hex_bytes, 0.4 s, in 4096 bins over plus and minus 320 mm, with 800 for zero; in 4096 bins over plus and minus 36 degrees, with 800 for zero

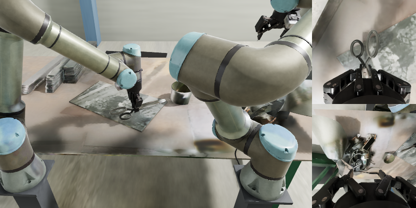R 453 307 915, 1 88 48, -100 0 2, 87. L -104 675 954, 0 100 1, -49 -1 87, 24. Camera 729, 0 56 83, 100 0 0

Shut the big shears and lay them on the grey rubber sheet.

80080080080080080000081783781080E8057C5FEE
